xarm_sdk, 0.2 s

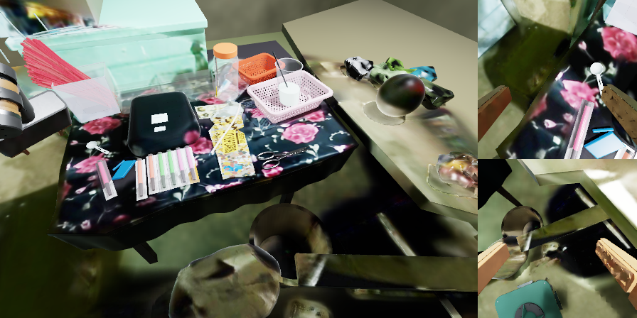R 448 -477 161, 48 -10 -87, -35 -93 -8, 72. L 734 472 147, 34 46 -82, 80 -59 0, 72. Base. Head 0 52. Camera 341 -4 545, 64 0 -76, 0 -100 0
right.set_servo_cartesian([447.8, -477.4, 161.1, -174.5, -28.6, -23.0])
right.set_gripper_position(850)
left.set_servo_cartesian([734.2, 471.6, 147.1, -179.9, -35.2, 53.5])
left.set_gripper_position(850)
base.move(0.0, 0.0, 0.0)
head.move(0.0, 51.6)

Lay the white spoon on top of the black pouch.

right.set_servo_cartesian([448.0, -477.6, 161.1, -174.5, -28.6, -23.1])
left.set_servo_cartesian([734.0, 471.8, 147.1, -179.9, -35.1, 53.4])
base.move(9.6, -3.0, 0.1)
